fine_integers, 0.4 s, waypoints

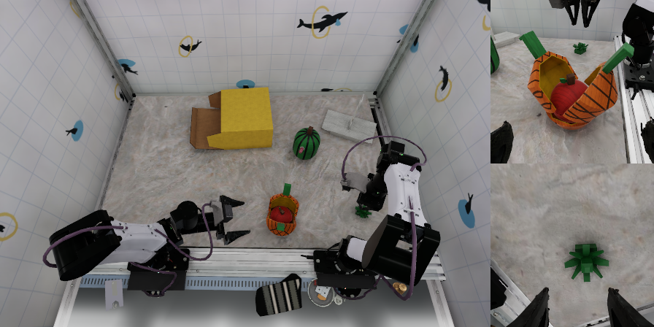R 174 -370 111, 0 1 -100, 89 -46 0, 43. L 112 24 126, 19 -97 -18, -98 -20 1, 92. Camera -165 -14 946, 50 4 -87, 2 -100 -3
17447,-36977,11102,-26811,-16233,-61,4300,11165,2439,12644,15012,-12165,12424,9160

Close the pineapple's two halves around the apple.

17779,-38747,9819,-26320,-16897,53,4398,11155,2454,12617,15024,-12155,12409,9200
